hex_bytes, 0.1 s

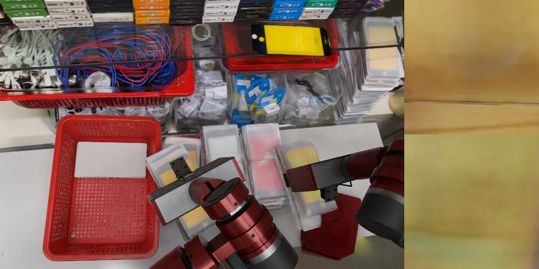R 306 666 138, -7 99 11, -96 -4 -26, 74. L 45 663 112, -12 97 22, 87 0 49, 73. Camera 781, 12 94 31, 99 -12 0

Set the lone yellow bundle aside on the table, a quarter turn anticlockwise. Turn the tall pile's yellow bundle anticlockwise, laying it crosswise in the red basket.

81D8387F67F57F276891B80E7B980781F80779497F
